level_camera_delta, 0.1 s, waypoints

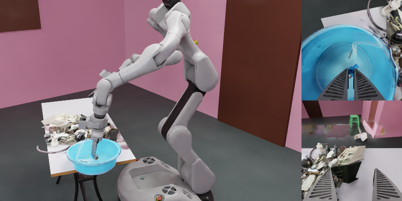R -391 729 2018, -74 61 -27, -34 0 94, 119. L -298 833 1496, -20 96 21, 4 -21 98, 14. Base. Camera 903, 0 34 94, 100 0 0

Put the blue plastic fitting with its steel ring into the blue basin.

R499500500499500500499 L505505489499502499486 B500500500
